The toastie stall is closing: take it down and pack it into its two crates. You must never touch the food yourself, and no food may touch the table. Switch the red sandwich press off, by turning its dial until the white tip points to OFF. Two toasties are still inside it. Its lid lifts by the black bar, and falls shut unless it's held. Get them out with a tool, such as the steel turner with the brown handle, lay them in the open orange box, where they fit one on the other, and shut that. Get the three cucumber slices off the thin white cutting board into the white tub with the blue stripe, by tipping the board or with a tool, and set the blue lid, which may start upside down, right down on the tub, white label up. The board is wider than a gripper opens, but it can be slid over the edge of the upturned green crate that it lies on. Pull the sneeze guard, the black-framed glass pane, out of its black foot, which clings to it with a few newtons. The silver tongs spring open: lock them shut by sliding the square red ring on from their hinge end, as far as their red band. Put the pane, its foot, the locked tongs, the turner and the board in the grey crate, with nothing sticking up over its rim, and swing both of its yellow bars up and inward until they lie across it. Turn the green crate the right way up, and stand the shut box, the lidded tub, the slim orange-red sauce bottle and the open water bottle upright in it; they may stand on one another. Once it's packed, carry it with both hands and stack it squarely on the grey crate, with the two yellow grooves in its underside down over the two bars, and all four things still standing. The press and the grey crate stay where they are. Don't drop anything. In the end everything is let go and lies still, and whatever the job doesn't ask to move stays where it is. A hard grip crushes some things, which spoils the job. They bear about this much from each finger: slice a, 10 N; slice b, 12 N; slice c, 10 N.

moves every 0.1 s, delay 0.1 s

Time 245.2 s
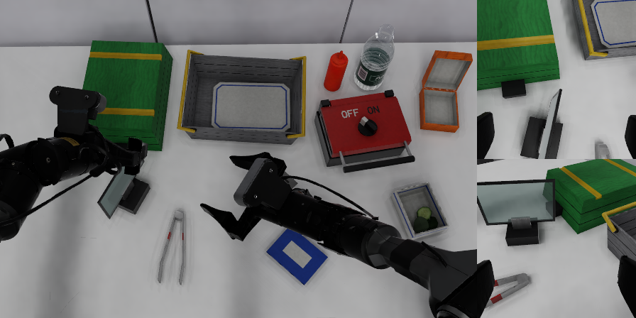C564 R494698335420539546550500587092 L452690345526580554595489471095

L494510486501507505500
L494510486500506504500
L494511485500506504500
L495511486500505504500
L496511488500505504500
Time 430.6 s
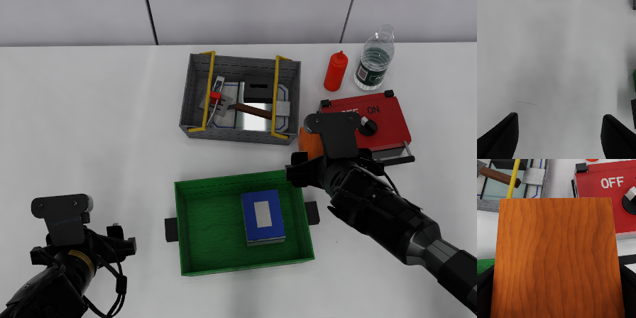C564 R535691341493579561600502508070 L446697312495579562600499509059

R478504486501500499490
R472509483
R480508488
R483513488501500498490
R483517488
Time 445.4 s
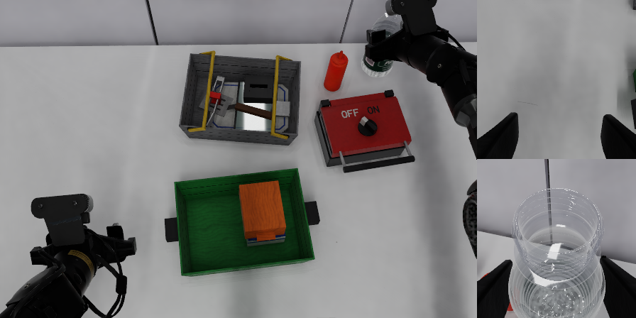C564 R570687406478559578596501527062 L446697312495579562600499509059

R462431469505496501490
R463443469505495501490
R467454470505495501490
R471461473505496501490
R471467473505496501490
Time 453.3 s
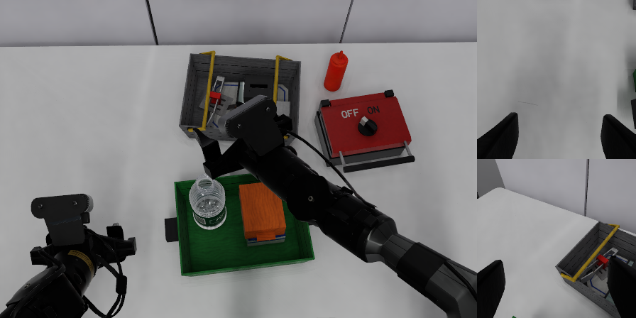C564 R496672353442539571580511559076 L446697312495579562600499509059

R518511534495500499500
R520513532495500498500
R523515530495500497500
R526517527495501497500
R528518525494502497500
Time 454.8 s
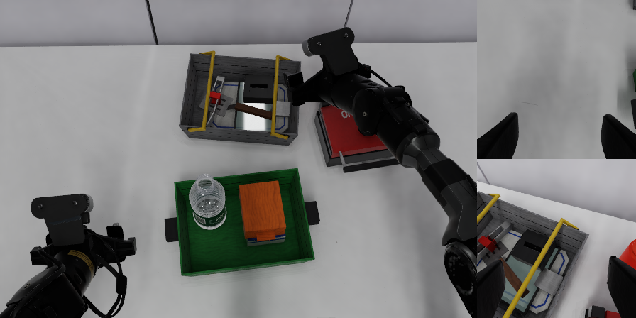C564 R536690385467564570593508537076 L446697312495579562600499509059

R540515513495510494500
R536514512495510494500
R529511509496508496500
R520512510497506497500
R513512510498504498500
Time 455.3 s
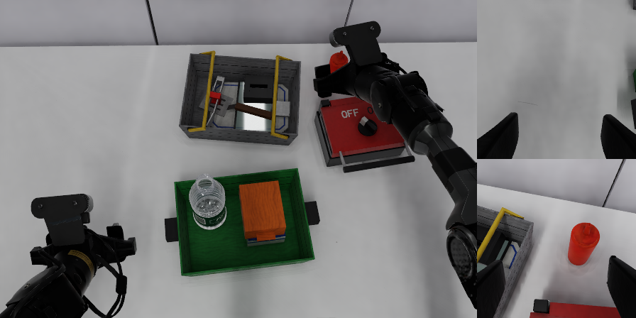C564 R550695390480569569597503525076 L446697312495579562600499509059

R509512510498503498500
R508511508498503499500
R507509507
R506507506
R506507506499502499500
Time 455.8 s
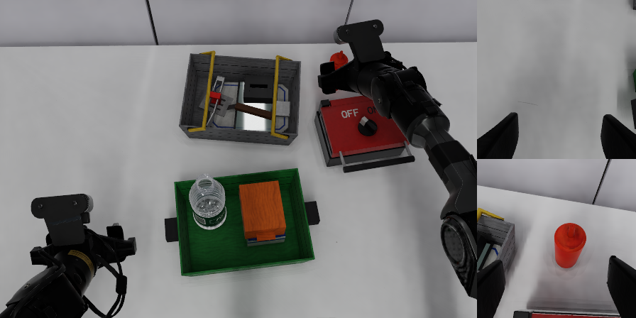C564 R552699393482570569597502523076 L446697312495579562600499509059

R505507506
R505507506
R505505503
R504503501
R502502500
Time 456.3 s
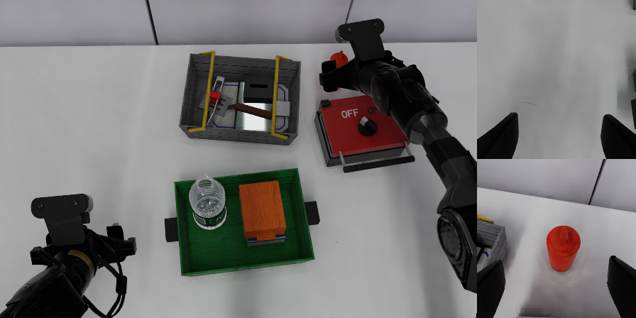C564 R553701395483570569598502522076 L446697312495579562600499509059

R502501500
R502501500
hold
R501512508499501499492
R501521514499501499492
R501521514499501499492
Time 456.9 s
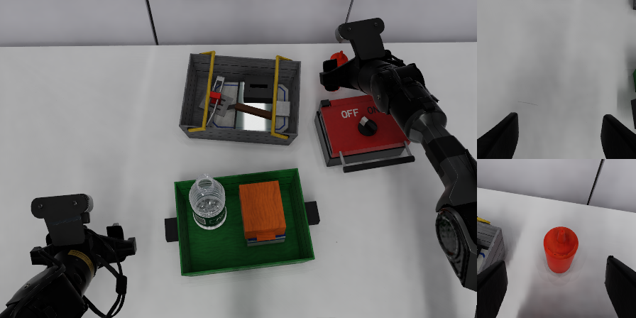C564 R554703397484571569598501521069 L446697312495579562600499509059

R500519513500501500495
R499514513
R499510513
R499506510
R499504509
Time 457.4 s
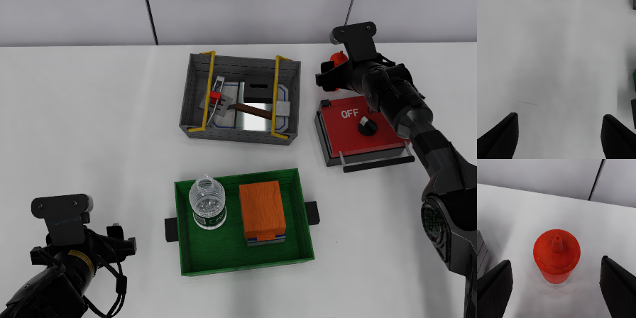C564 R554711402485572568598501520065 L446697312495579562600499509059

R498503509
R498503509
R498503508
R498504507
R498505507
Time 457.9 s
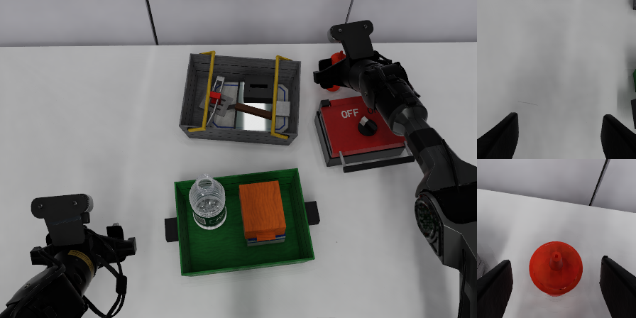C564 R553713405485571569598501520065 L446697312495579562600499509059

R499504504
R499502502
hold
hold
hold
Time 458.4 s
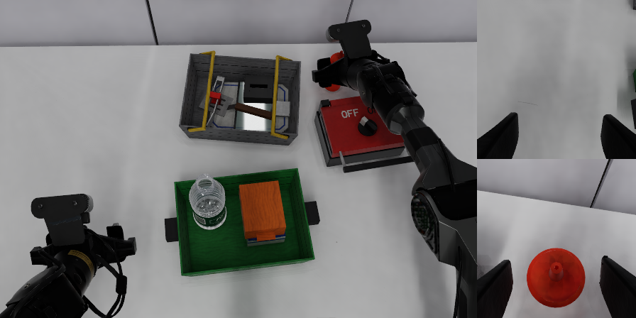C564 R553714406485571569598501520065 L446697312495579562600499509059

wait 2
R500499500500500500492
R500499499500500500492
R500499500500500500485
R500499500500500500485
R500499500500500500485
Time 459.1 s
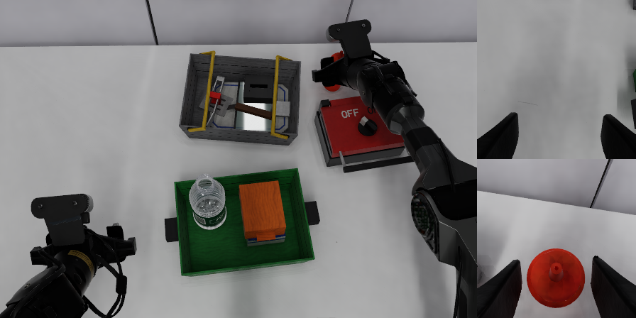C564 R553714406485571569598501520045 L446697312495579562600499509059

R500499500500500500485
R500499500500500500485
R500499500500500500485
R500499500500500500492
R500499500500500500492
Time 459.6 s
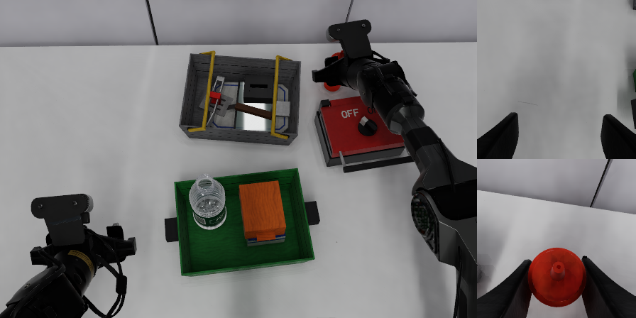C564 R553715406485571568598501520035 L446697312495579562600499509059

R500499500500500500492
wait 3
R500482500
R500465499
R500452499
R500444499
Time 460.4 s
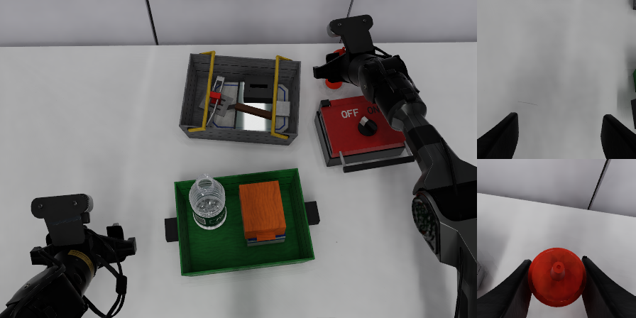C564 R553707406486572568598501520035 L446697312495579562600499509059

R497445490
R494450481
R489465470
R485480463
R482492458
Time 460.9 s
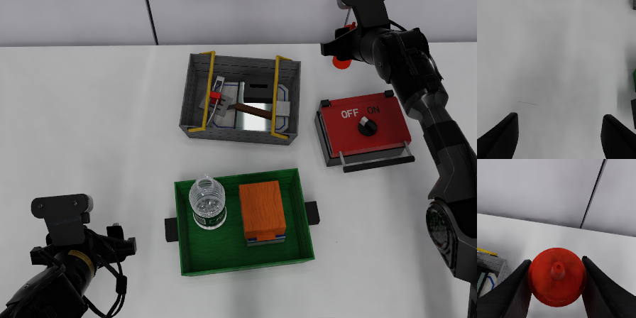C564 R552688398486572568598501519035 L446697312495579562600499509059

R486497473
R486495474
R485493469
R484493462502499500490
R486493474
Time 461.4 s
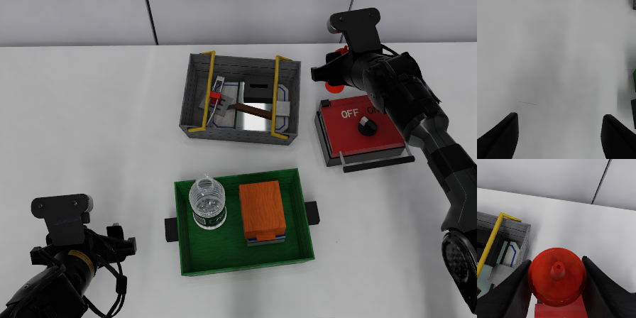C564 R547686384486573567598501519035 L446697312495579562600499509059

R485493474
R484493469501498500490
R483494462
R486495473
R485494473501498501490
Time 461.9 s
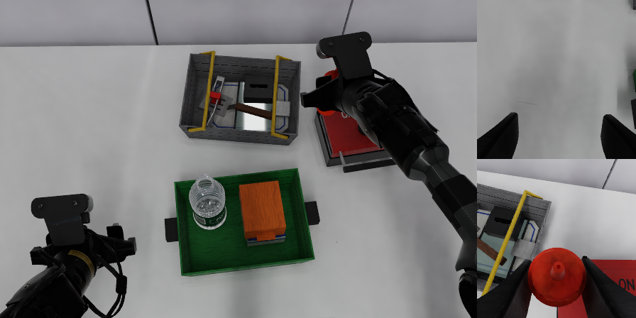C564 R541683371486573567598501521035 L446697312495579562600499509059

R483494469
R481493463501498500490
R485495473
R486496472
R486497467500498499490
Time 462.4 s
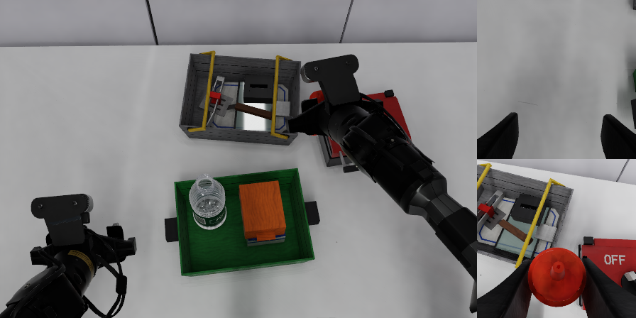C564 R535680360483571568597501522035 L446697312495579562600499509059

R484496461
R488498471
R488499471
R486499467499499499490
R483498461
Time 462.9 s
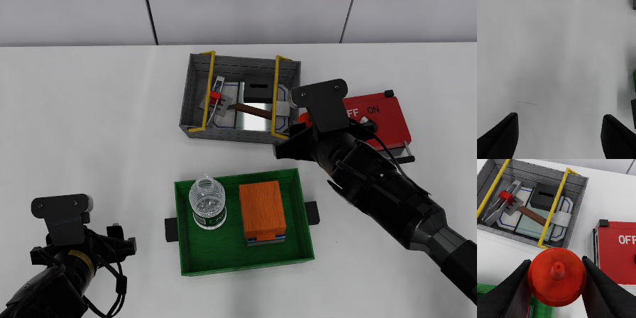C564 R529677348482571568597501524035 L446697312495579562600499509059

R488499472
R487502473500498499490
R484505470499497499490
R479506464499497498490
R485505474
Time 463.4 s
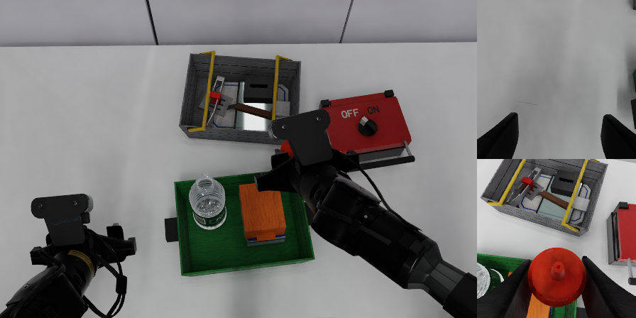C564 R520676335479571567596502527035 L446697312495579562600499509059

R484509476500498498490
R481513475500498499490
R475516471500497499490
R482513479500498498490
R482517482500497497490
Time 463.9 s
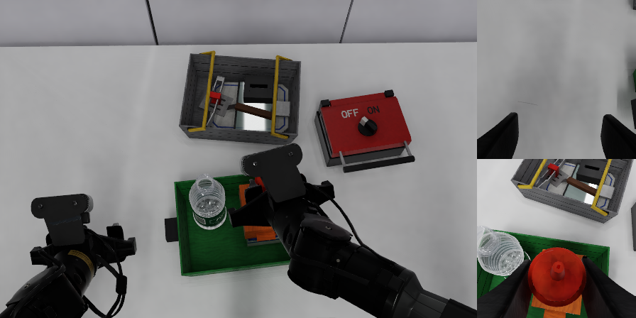C564 R511678324476571566595504531035 L446697312495579562600499509059

R479523481499497497490
R473527478499496497490
R480522483500497497490
R482524484500497497490
R480529484500497498490
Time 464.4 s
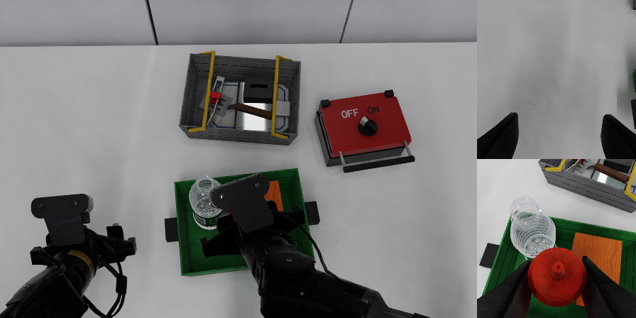C564 R502684318474571565594503535035 L446697312495579562600499509059

R480530484500497498490
R485535488500497498490
R491538492500497498490
R496541496
R498539497
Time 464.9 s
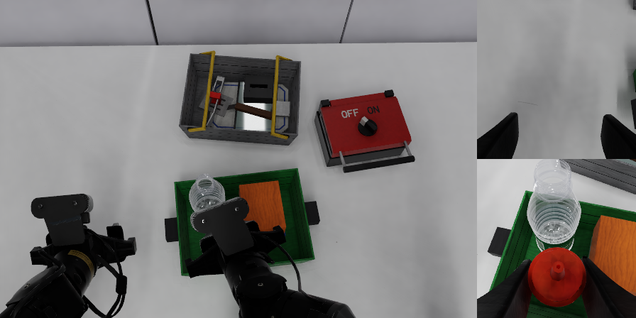C564 R497696314474571565593502536035 L446697312495579562600499509059

R499531497
R499526497
R499523497
R499522496
R500520496
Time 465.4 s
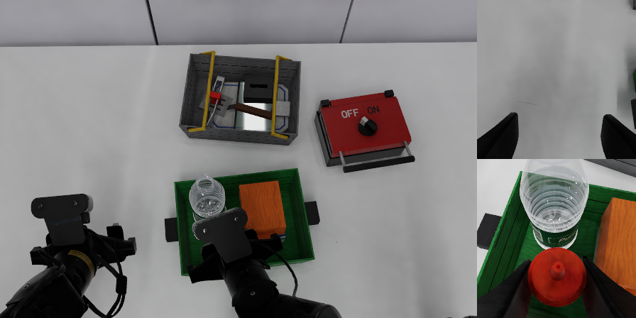C564 R496705314473571565593502536035 L446697312495579562600499509059

R501519496
R501515497
R501514496
R501515496
R501516496
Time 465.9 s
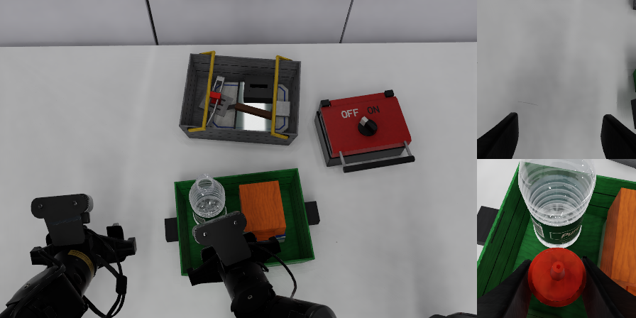C564 R496708314472571565593503537035 L446697312495579562600499509059

R501516496
R501512496
R502510495
R502509495
R502508496
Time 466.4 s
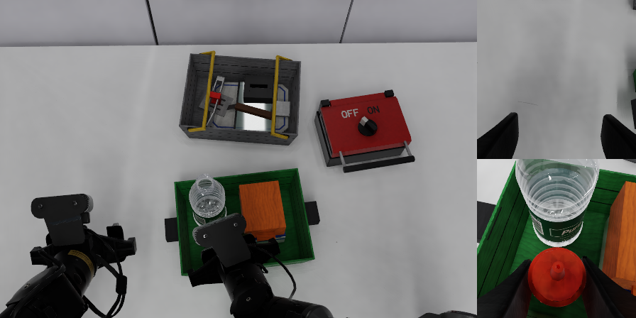C564 R496710314472571565593503537035 L446697312495579562600499509059

R501508496
R501508496
R501507496
R501504497
R500502499
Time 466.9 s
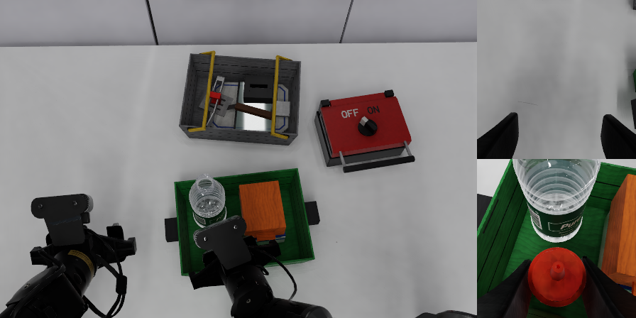C564 R496712313473572564593501538035 L446697312495579562600499509059

hold
hold
hold
hold
R500500500501501500514 L500500500500500500494
R500500500501501500514 L500500500500500500494
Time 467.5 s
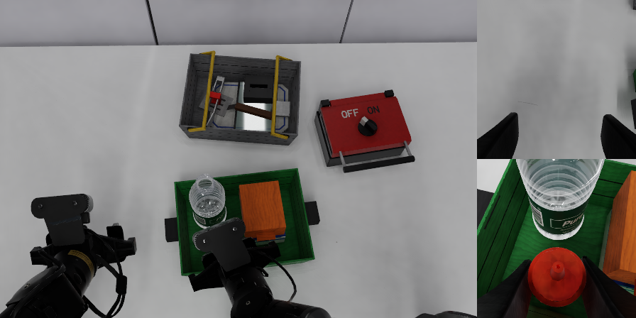C564 R496712313473572564592501538039 L446697312495579562600499509057

R501500501500501500509 L500500500500500500488
R502499501 L500500500500500500489
L500500500500500500494
hold
hold
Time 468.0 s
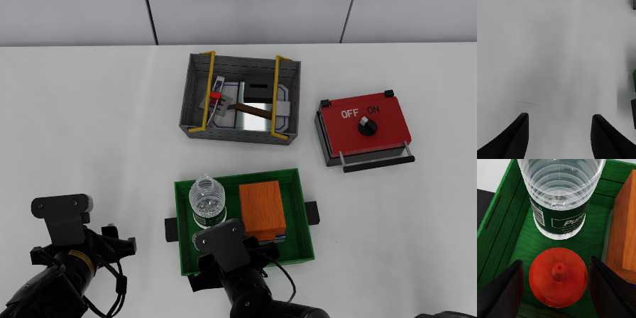C564 R496713313472572564592501538048 L446697312495579562600499509044

hold
hold
hold
hold
R502486495
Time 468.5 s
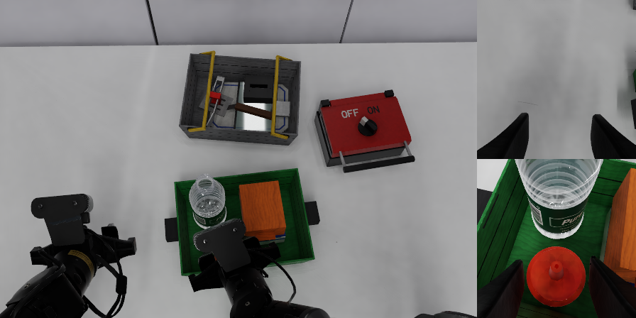C564 R496713313473572564593501538048 L446697312495579562600499509044

R504473489
R505467487 L513505504499499500500
R504467486 L527509508497499500500
R503472488 L533510510497498500500
R513480498499501500500 L536510512497498500500
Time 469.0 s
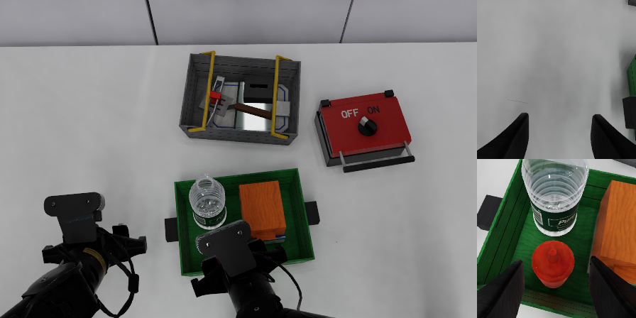C564 R498702308474572564593500537048 L453700314496581559600499509044

R523488507498504500500 L537511512497498500500
R528493512498505500500 L535511511497498500500
R533501517497507500500 L534511511497498500500
R535507521497507499500 L534510511497498500500
R536509523496507500500 L535511511497499500500
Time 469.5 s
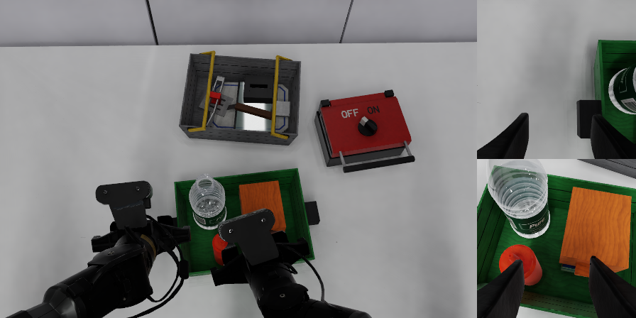C564 R510700314481574564596500529048 L468705318495583555599499510044

R523507515497504501500 L523507507
R521506514497504502500 L511503503
R523507516497504502500 L503501500
R528508519497505501500
R521506514498503501500
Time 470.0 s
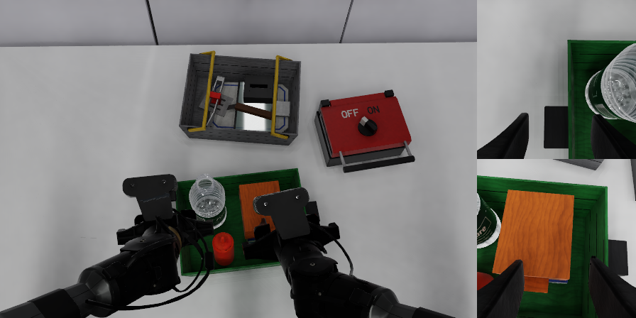C564 R523703321488577563598499520048 L473707320496584554600499510044

R517505512498503502500
R514504511498502502500
R513504510499502502500
R511504509499502502500
R509503507
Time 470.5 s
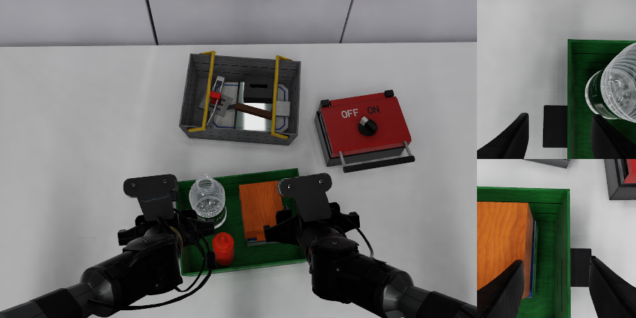C564 R530705326492579561599499514048 L474707320495584553599499511044

R506502506499500502500
R505502505499500501500
R505502505
R505502505499501502500
R504503505
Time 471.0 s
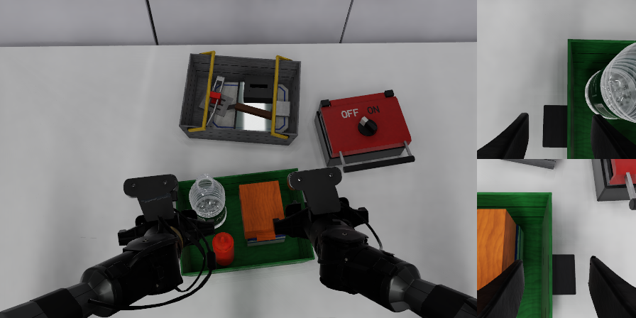C564 R534706328493579561599499512048 L474707320495584553599499511044

R502503503
R499502501
R498502500
R498502500
R498502500
R498502500
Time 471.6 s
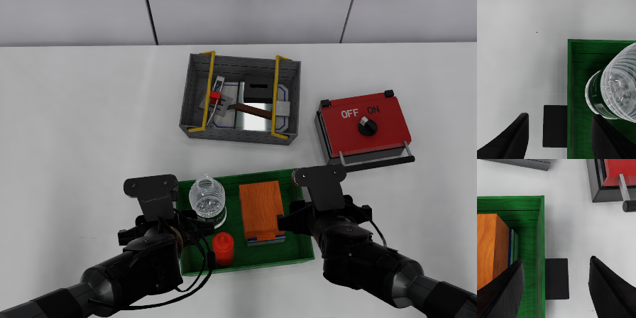C564 R535706329493579561599500511048 L474707320495584553599499511044

R498501500
hold
hold
hold
hold
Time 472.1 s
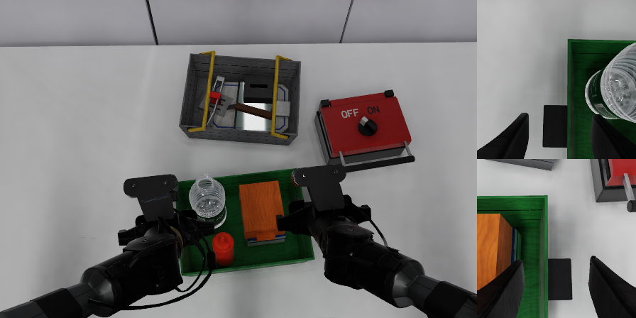C564 R534706329492579560599501512048 L474707320495584553599499511044

R500510500500500499494 L500510500
R500518500500500499494 L500518501
R500518500 L500517500
R499517501 L500517500
R499514501 L500516500
R499514501 L500516499
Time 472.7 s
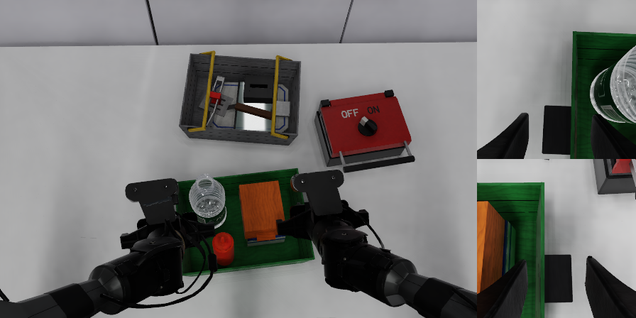C564 R535713329492580560599500512042 L473713320494584553599499513044

R499510501 L500512499
R499509501 L499510499
R499508501 L499510499
R500509501 L499511499
R500510500 L499511499
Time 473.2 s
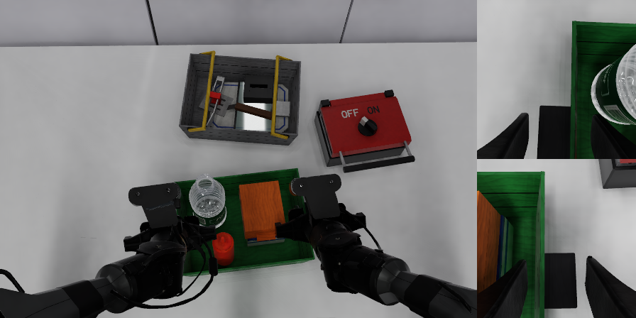C564 R534716329492580560599501513042 L474717321494584553599499513044

R500509500 L499511499
R500506501 L498508498
R500503501 L498505498
L498503498
L498503498
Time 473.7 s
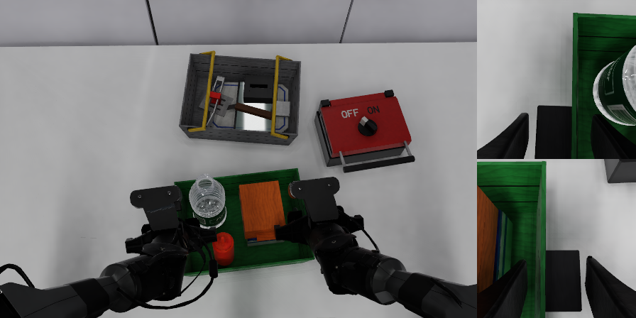C564 R534719329491580560599501513042 L474719321494584554599498513044

L498503498
L498503498
L498502499
hold
hold
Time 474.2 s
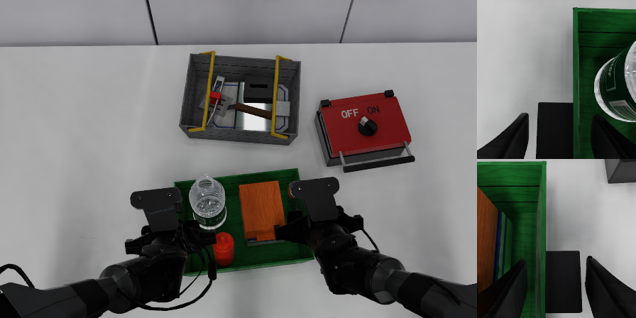C564 R534719329491579560599501513042 L474720320495585553599499511044

hold
hold
R500500500500500500460 L500500500500499501460
R500500500500500500460 L500500500500499501460
R500500500500500500472 L500500500500499501471
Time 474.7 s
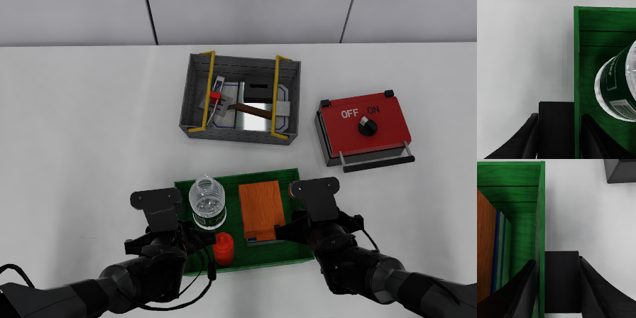C564 R534719329491579560599501513029 L474720320495585553599499511029

R500500500500500500472 L499500501500499500472
R500500500500500500472 L499500501500499500472
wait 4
R499487499 L500487500
R499475499 L500474500
R499464500 L500463500
R499454503 L499454503
R499449506503500500490 L500450507503500500490
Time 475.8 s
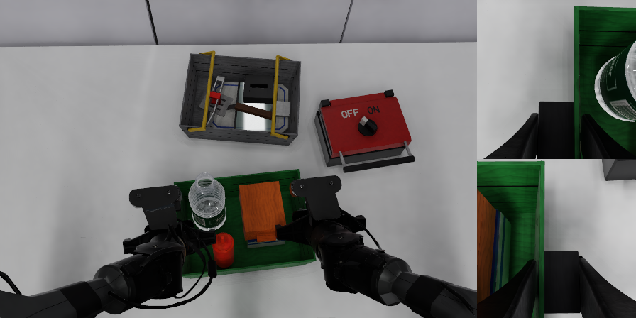C564 R534713328491581558599502512029 L474713319494586551599500511029

R500448507503500500490 L500449508503500499490
R500451514 L500453517503501499490
R500454521503501500490 L500456525503502499490
R499463530503502500490 L502465535503503499490
R499470535503502500490 L502472542503504498490
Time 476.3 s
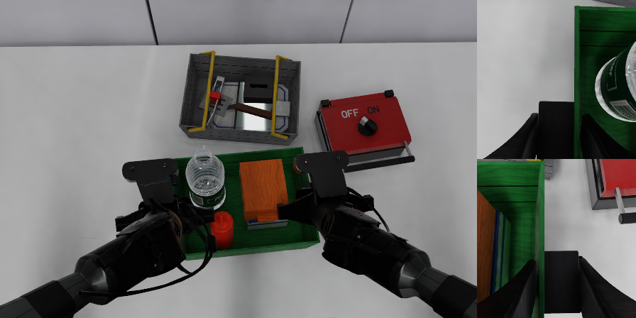C564 R535699333493581559600502510029 L474699326495586551600501509029

R498480526 L502482531503502498490
R498485527502501500490 L502487532503503498490
R499486531503502500490 L502488537503503498490
R499486527503501500490 L502487533504503498490
R499485530503502500490 L502487536504503498490
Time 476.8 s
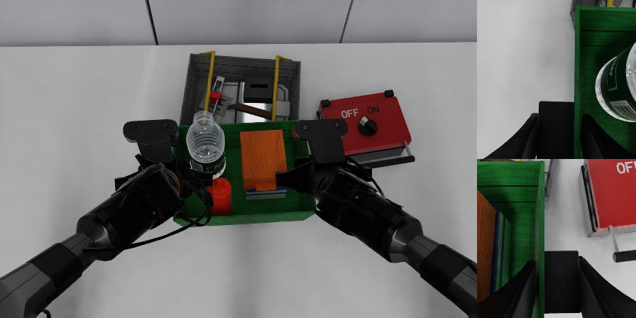C564 R535697344495581559600502506029 L473697339496586551600501505029

R499484534503502500490 L502486540504503498490
R499484529503501500490 L503486534504503498490
R500483530503502500490 L503485536505503498490
R500483533504502500490 L502484540505503498490
R500483528504502500490 L503484534505503498490
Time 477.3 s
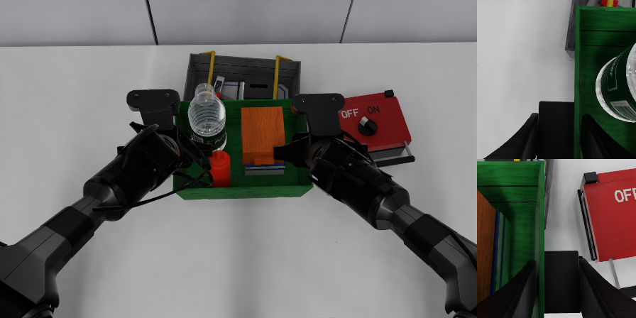C564 R535697355498581559600501502029 L473698352498586550600501502029

R499483529504502500490 L503483536505504499490
R499482532503502500490 L502482540505504499490
R499481527503501501490 L502481533505503498490
R499481529503501500490 L502481535505503498490
R499481532504502500490 L501480540505503499490
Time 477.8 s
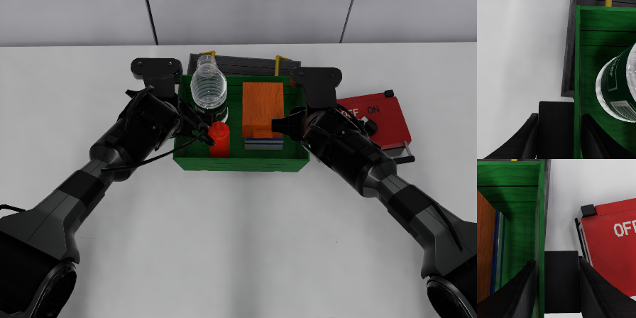C564 R535698365500581558600501498029 L474698365501587550600500498029

R499481527504502501490 L502478534506503499490
R499480529504502501490 L501478535506503499490
R500479530504502500490 L500478537505503499490
R500479527504501500490 L501477534506503499490
R500479525504501500490 L501477531506502498490
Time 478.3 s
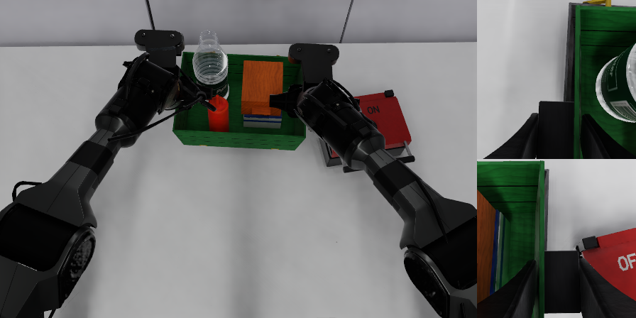C564 R535698377503582558600501493029 L474698379503587549600500494029

R500478523504500500490 L501477528506502498490
R500478522505500500490 L501475527506502499490
R499477519505500501490 L501474524507502499490
R499476516505500501490 L500474519507501499490
R498479513505499500490 L500476515507501499490
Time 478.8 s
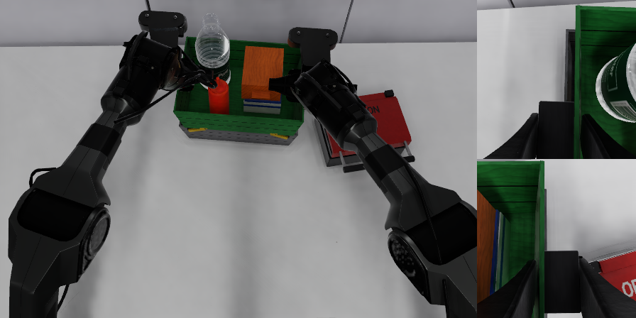C564 R535699383505582557600501491029 L474699387504587548600500491029

R499481511505499500490 L500479513507501499490
R500483510505499500490 L501481513507501499490
R500484510505499501490 L502481513508501499490
R500485510506499501490 L501481513508501499490
R500485509506499500490 L501482512507500499490
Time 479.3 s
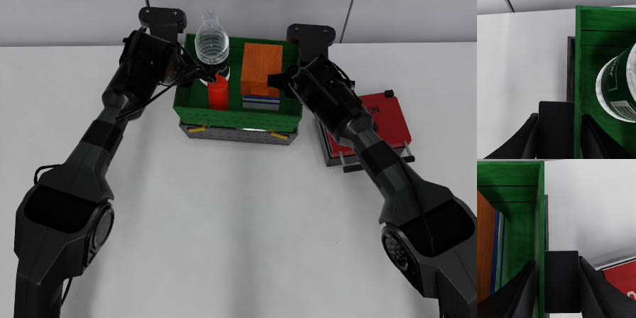C564 R535700385505582557600501490029 L474700389504587548600500491029

R499484509505499500490 L501482511507500499490
R499484508505499500490 L501481509507500498490
R499484506505499500490 L501481508507500498490
R499484506505499501490 L501482507507500499490
R499484506505499500490 L501481507507500499490
